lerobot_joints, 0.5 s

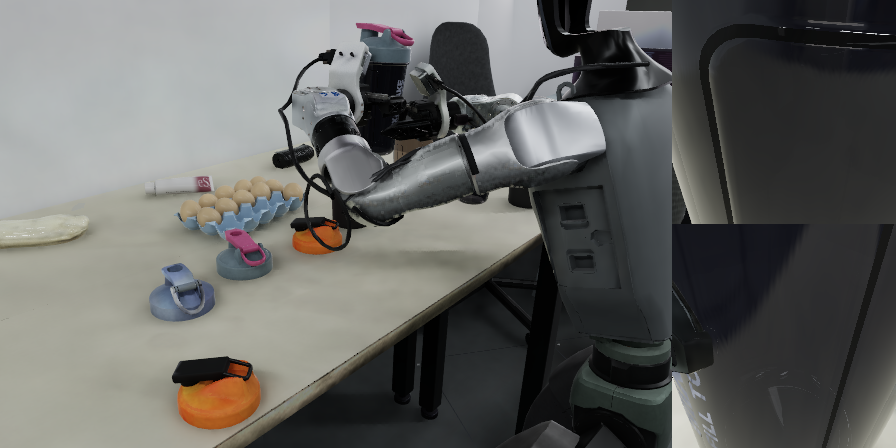R joints -43 -19 -1 -24 27 55 40, 335 -4 212, 51 86 -7, 86 -51 -1, 82. L joints -72 45 -24 14 -53 27 -55, 339 -14 256, 12 -99 -5, -99 -12 -1, 76. Camera -230 706 411, 63 -68 -37, -73 -68 0
{"right_j1.pos": -42.9, "right_j2.pos": -18.8, "right_j3.pos": -1.2, "right_j4.pos": -24.1, "right_j5.pos": 26.6, "right_j6.pos": 55.5, "right_j7.pos": 39.9, "right_grip.pos": 99, "left_j1.pos": -71.9, "left_j2.pos": 45.3, "left_j3.pos": -24.0, "left_j4.pos": 13.8, "left_j5.pos": -53.3, "left_j6.pos": 27.0, "left_j7.pos": -55.0, "left_grip.pos": 92}

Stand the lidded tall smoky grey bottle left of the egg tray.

{"right_j1.pos": -27.0, "right_j2.pos": -26.0, "right_j3.pos": -17.0, "right_j4.pos": -36.0, "right_j5.pos": 32.2, "right_j6.pos": 56.3, "right_j7.pos": 46.2, "right_grip.pos": 100, "left_j1.pos": -53.9, "left_j2.pos": 59.4, "left_j3.pos": -11.6, "left_j4.pos": -4.4, "left_j5.pos": -61.4, "left_j6.pos": 29.6, "left_j7.pos": -41.2, "left_grip.pos": 42}
